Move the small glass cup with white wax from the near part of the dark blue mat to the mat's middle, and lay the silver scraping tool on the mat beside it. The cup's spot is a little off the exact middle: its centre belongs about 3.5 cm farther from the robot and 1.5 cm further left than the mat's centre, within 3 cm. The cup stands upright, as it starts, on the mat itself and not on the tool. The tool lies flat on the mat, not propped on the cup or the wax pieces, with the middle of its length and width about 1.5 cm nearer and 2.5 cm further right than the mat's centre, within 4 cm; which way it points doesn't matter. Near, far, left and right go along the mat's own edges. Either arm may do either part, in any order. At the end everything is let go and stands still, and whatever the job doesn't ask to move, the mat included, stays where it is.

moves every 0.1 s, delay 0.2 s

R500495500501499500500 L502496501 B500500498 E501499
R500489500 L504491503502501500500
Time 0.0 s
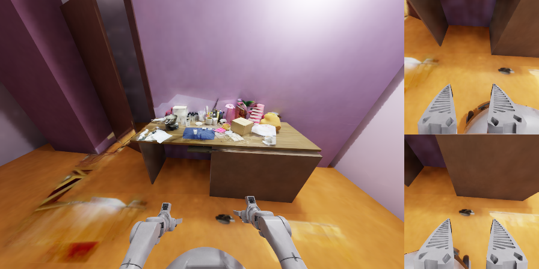C529 R569713357504584554600496498119e554612235 L450721347500588548600500500119e438612231 E500530

R499477498504497501500 L511480506504502499500
R498468497506495502500 L516472507505503499500
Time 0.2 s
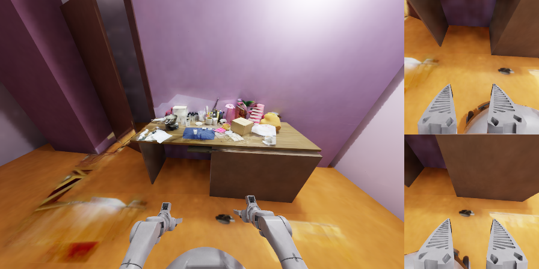C529 R569711358504583555600496499119e554612234 L451719347500587549600499500119e439612231 E500530

R499455495507494502500 L521460510506504499500
R502444495509493502500 L524452512507505500500
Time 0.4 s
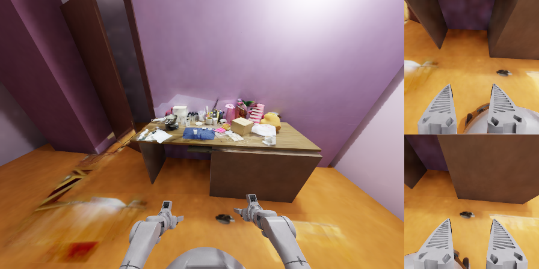C529 R568705358501581558600497501119e556612231 L454714349502586552600499499119e439612229 E500530

R501438494510492502500 L526447514509506500500
R501437493510492502500 L527445514509505499500
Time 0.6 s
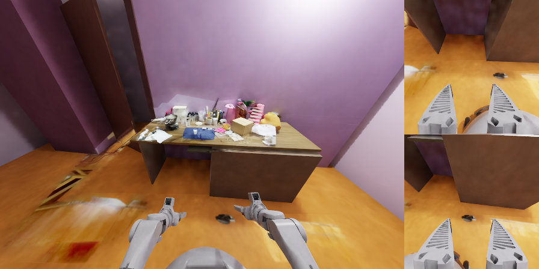C529 R568695358497578563600499506119e559611225 L459705352504583556600498495119e439612227 E500530

R500436494510492502500 L527445514509505499500
R499436495511491502500 L527444515509506499500
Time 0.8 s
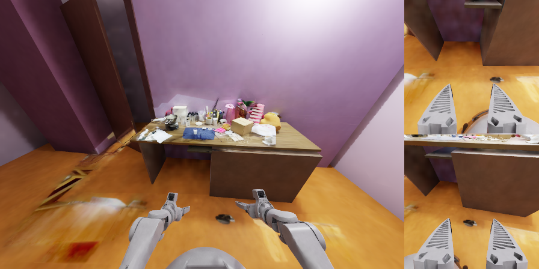C529 R568681358492573568599500511119e564610219 L465694355507579561600498491119e439611226 E500530

R498437496511491502500 L526444515509506499500
R498439495510492502500 L527444516510505499500
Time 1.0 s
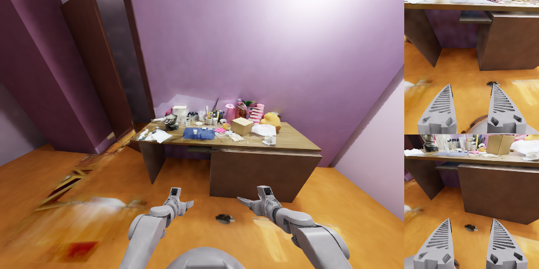C529 R568668357487567573599501517119e568608214 L471682359511575566599497487119e440611225 E500530

R498449496508493502500 L527443517510505499500
R498459496507494501500 L526442518510505500500
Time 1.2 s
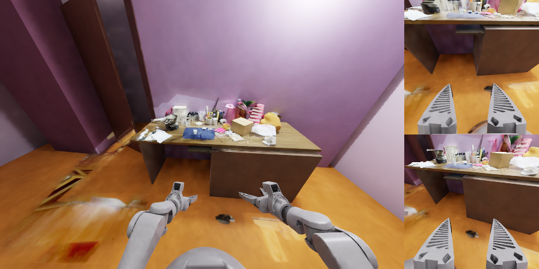C529 R568655357481561577597501523119e572606210 L477671362515570570598497482119e439611226 E500530

R498473497504496501500 L525443518510505500500
R498483498502498501500 L524445518509505499500
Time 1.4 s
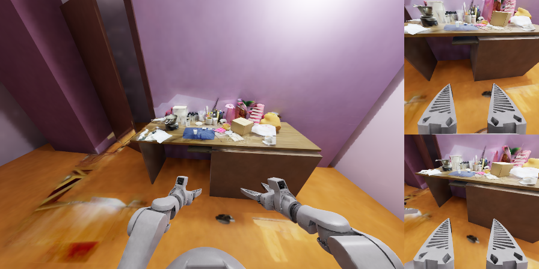C529 R568645356477556580596500527119e574605208 L484659365518565574598497478119e440612227 E500530

R499492499 L520455515507504500500
R500498498 L517462512507503500500
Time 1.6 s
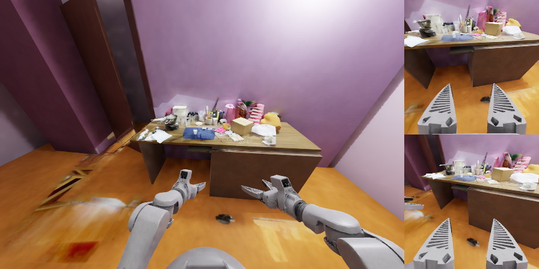C529 R568640356475553581596500530119e575604207 L489648368521560577597498475119e440612230 E500530

R500501498 L509474509505502500500
L504484506503501500500
